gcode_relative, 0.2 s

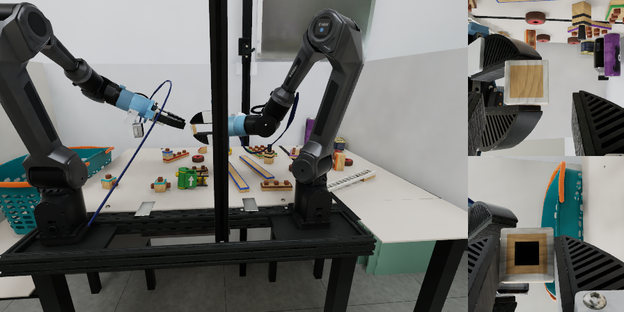R 238 3 178, 55 83 -13, 1 -17 -99, 31. L 239 50 196, 15 -88 -44, 99 17 1, 50. Camera -494 -54 318, 95 -8 -31, -9 -100 0

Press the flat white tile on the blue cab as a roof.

T1 G91 G1 X0.0 Y0.0 Z0.0 A0.0 B0.0 C0.0 S0.0
T2 G91 G1 X0.1 Y0.2 Z0.3 A0.0 B0.0 C0.0 S49.3
